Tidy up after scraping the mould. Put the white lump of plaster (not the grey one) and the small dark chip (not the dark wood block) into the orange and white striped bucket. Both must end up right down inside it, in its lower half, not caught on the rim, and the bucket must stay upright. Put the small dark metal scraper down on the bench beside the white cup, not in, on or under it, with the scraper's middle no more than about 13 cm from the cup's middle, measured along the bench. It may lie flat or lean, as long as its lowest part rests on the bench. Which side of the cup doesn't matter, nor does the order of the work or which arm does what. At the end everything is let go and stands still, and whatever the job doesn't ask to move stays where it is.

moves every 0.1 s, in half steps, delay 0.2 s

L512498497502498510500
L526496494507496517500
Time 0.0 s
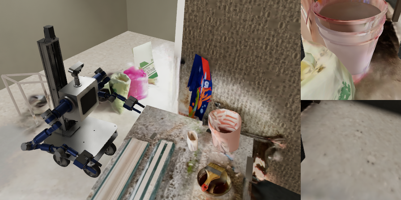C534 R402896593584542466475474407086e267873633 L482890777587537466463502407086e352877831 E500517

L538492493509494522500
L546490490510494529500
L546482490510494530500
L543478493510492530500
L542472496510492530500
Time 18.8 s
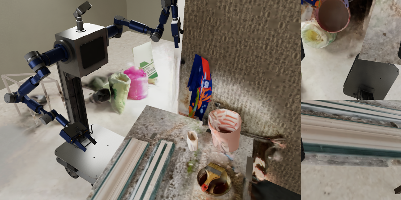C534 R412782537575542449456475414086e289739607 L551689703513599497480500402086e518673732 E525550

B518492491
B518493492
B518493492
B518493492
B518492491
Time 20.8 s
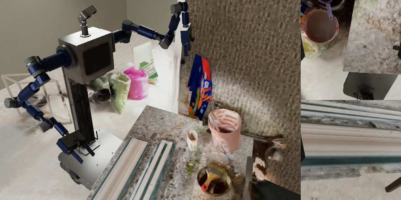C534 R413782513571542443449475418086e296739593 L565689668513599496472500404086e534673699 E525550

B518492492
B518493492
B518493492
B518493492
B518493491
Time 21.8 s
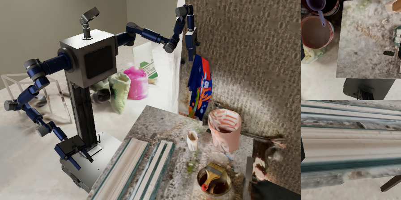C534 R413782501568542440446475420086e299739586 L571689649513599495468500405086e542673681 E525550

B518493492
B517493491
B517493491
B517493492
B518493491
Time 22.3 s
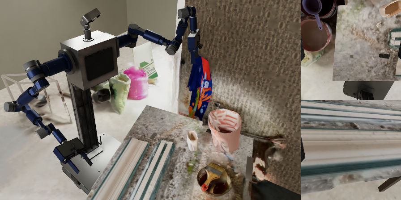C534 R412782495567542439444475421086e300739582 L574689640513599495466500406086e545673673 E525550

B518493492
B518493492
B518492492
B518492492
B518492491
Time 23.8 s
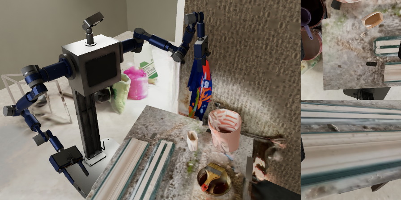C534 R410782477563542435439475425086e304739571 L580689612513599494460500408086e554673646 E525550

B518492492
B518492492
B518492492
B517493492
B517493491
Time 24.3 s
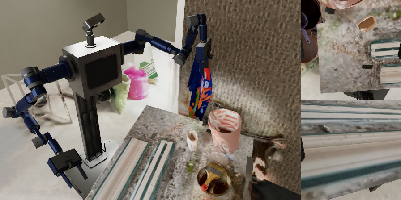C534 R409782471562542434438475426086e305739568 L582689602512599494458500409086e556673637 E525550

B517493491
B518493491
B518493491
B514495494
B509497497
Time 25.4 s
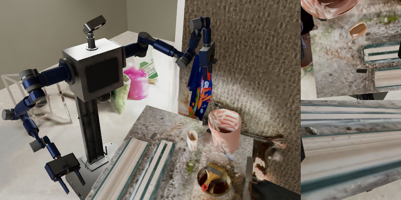C534 R408782463560542432436475428086e307739562 L585689589512599494455500411086e560675625 E525550

L488568508499504498488
L488568508499502498500
L490568507498502496500e506562539
L490568507498504496500e508556547
L489570509
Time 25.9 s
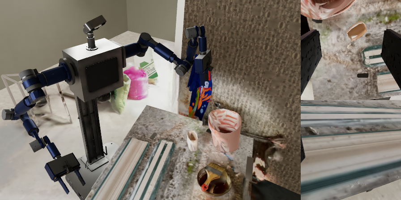C534 R408782463560542432435475428086e307739562 L582701589514599491452498412054e559687626 E525550

L486570508499502498500
L491542504
L492542506499502498500e503526542
L490560507498504496500e501540556
L487570510498504496500
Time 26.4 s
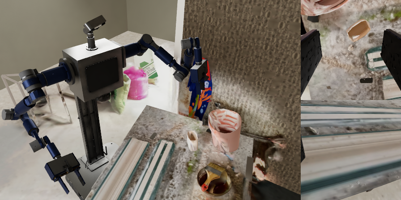C534 R408782463560542432435475428086e307739562 L578719591516598489450498414054e558703636 E525550

L492542506
L490544507499502498500
L488560508498504496500
L484568509
L490542507499502498500
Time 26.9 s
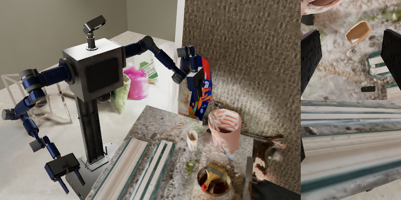C534 R408782463560542432435475428086e307739562 L576733592519597486448498415054e557713646 E525550

L490542507498504496500
L486560508498504496500
L483570510497504497500
L488544508
L487544510499502498500
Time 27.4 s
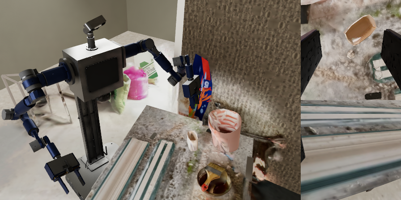C534 R408782463560542432435475428086e307739562 L572749594522596483445498417054e551724656 E525550

L484556509498504495500
L482568513498506496500
L488542508
L486542508498502496500
L483556510498504495500
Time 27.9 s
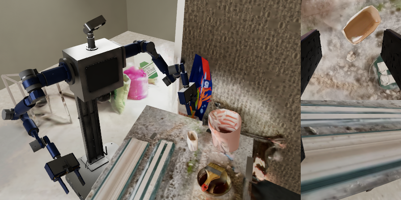C534 R408782463560542432435475428086e307739562 L569763596524595480442498419054e543733667 E525550

L478568514498506495500
L486542508
L484544509499504498500
L484556509496506495500
L478566514498506495500
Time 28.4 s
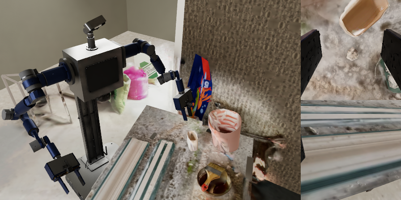C534 R408782463560542432435475428086e307739562 L565776598528593476439498421054e535738678 E525550

L484542509
L490542507499502498500
L489558505497504497500
L484568509497504497500
L490542507
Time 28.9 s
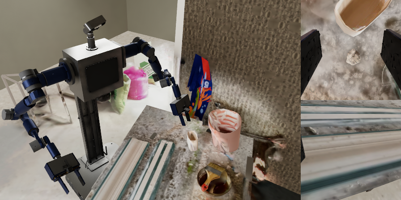C534 R408782463560542432435475428086e307739562 L562789600531591473436499423054e526740687 E525550

L494536505
L496544502
L495542504
L496532502
L498524501e482508499
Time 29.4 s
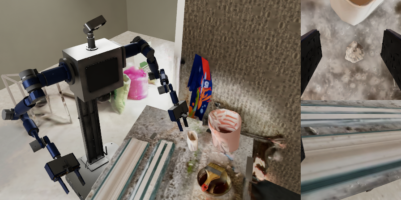C534 R408782463560542432435475428086e307739562 L560802602532591472435499424054e519742693 E525550

L500518500
L498516501
L498512501
L500512500
L500510500
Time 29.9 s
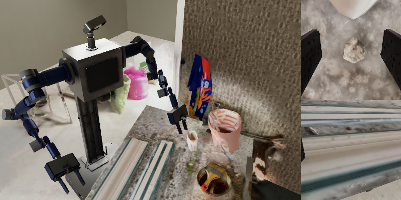C534 R408782463560542432435475428086e307739562 L559808602531591471435499424054e516743693 E525550

L500510500
L500510500
L500508500
hold
hold
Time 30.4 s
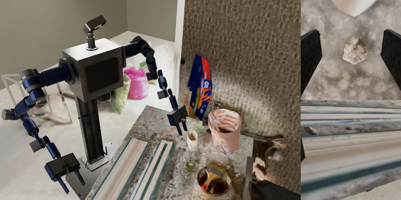C534 R408782463560542432435475428086e307739562 L559811602531591471435499424054e515744693 E525550

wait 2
L499514498502502499500
L498528496
L498522496
L498518496
L498518496
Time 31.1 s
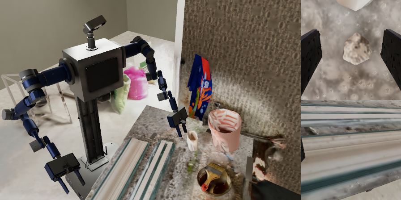C534 R408782463560542432435475428086e307739562 L559815602531591472434500425054e515744692 E525550

L498514496
L499512498
L499510498
L499510498499502498500
L501510497
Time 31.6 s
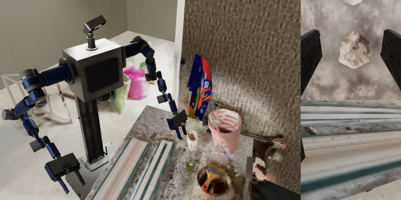C534 R408782463560542432435475428086e307739562 L559819601531591472434500425054e513745691 E525550

L499510498
L499504498
hold
hold
hold
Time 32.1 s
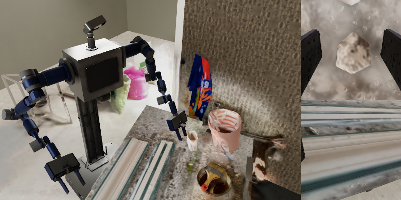C534 R408782463560542432435475428086e307739562 L559821600532590472433500425053e513745691 E525550

hold
L498500501500500500495
L500500500500500500495
L500500500500500500489
L500500500500500500489
L500500500500500500489
L500498500500500500489
L500500500500500500489
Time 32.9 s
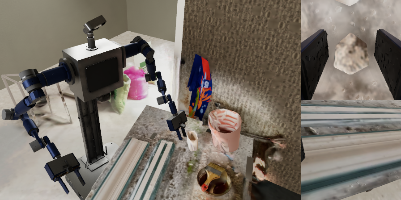C534 R408782463560542432435475428086e307739562 L559821600532590471433500426039e513745691 E525550

L500500500500500500489
L500498500500500500489
L500500500500500500495
L500500500500500500495
L497488503500500500495
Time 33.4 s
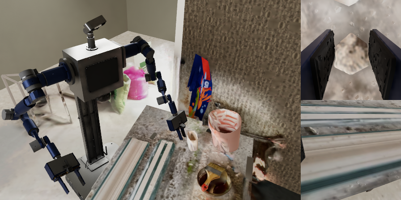C534 R408782463560542432435475428086e307739562 L559821600532590471433500426030e513745691 E525550

L494478505500500500505
L491470509
L490462511
L492476508
L498494501
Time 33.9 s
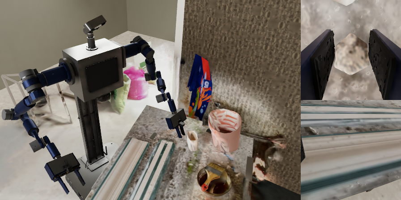C534 R408782463560542432435475428086e307739562 L557817601532590471433499425030e512745692 E525550

hold
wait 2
L506472499
L514446498503498501500
L527424497503496503500
L536406493503496503500
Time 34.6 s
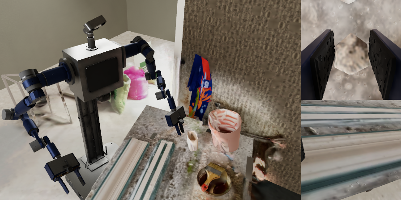C534 R408782463560542432435475428086e307739562 L557812602531591472434500425030e514744692 E525550

L544402491503494503500
L546402490505492502500
L551402491506492504500
L555402491504494505500
L566412490503492503500
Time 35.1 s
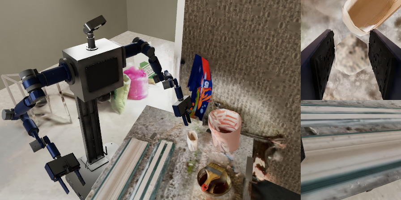C534 R408782463560542432435475428086e307739562 L567787600529593478438501422030e529740683 E525550

L577422490506492504500e560460438
L573444492503496503500
L566464490
L565474493500498500500
L540484496
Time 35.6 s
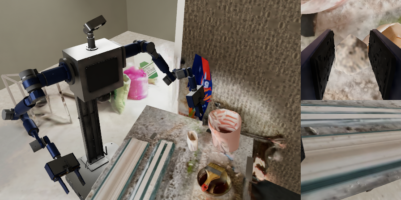C534 R408782463560542432435475428086e307739562 L585768598527595483442502418030e545731669 E525550

L542490497501498502500
L560494497
L568490496
L542494497
L542502497502498499500
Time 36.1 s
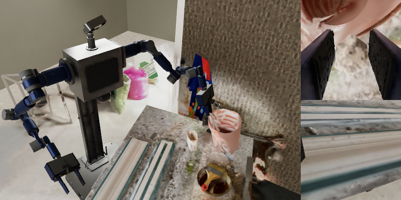C534 R408782463560542432435475428086e307739562 L600765598527595485443503418030e551724665 E525550

L561510495
L569510493500498500500
L540504496
L527522492
L535548491
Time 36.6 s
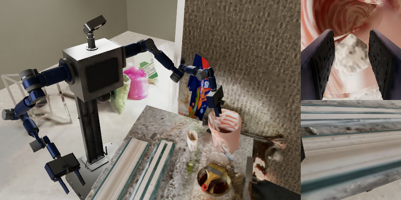C534 R408782463560542432435475428086e307739562 L615767597527595486445503417030e555719661 E525550

L538554492
L521532493
L512534492
L516556491
L517564490
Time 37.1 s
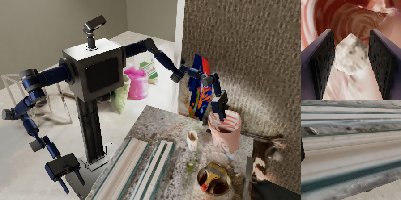C534 R408782463560542432435475428086e307739562 L623777595528595486445504417030e555719658 E525550

L513540494
L512538492
L517556490
L517562488
L509536491
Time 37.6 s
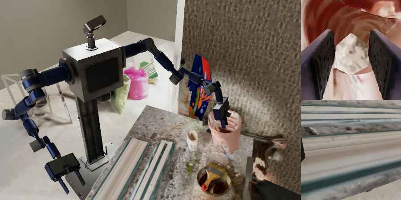C534 R408782463560542432435475428086e307739562 L627791593528595486445504417030e554720653 E525550

L510530493
L513538494
L510534493
L508528494
L508520492
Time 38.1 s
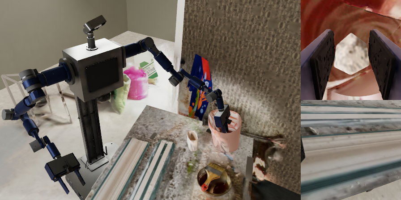C534 R408782463560542432435475428086e307739562 L630803592527595486445504417030e553719647 E525550

L506514493
L505512496
L503510497
L503508497
L503508497
